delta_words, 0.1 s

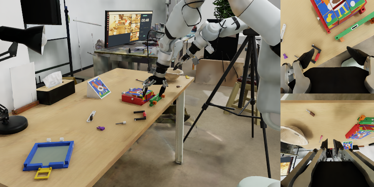R 212 343 1421, -60 77 21, -40 -7 -91, 21. L 56 420 1122, -28 96 10, 81 18 55, 97. Camera 484, 0 33 94, 100 0 0

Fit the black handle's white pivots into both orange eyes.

R right 0 tipaway 0 open 1 L left 4 near 13 tipaway 2 ccw 8 tipleft 3 open 1
